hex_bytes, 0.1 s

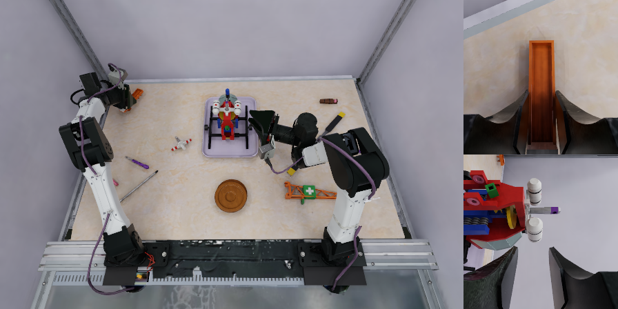R 52 689 529, -96 -1 29, 2 -100 0, 38. L -460 826 747, 35 53 77, 91 1 -42, 29. Camera 855, -2 87 49, 100 2 0

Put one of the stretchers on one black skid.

82D86781E81B7DC8A15348447FF7D6800800800FFF
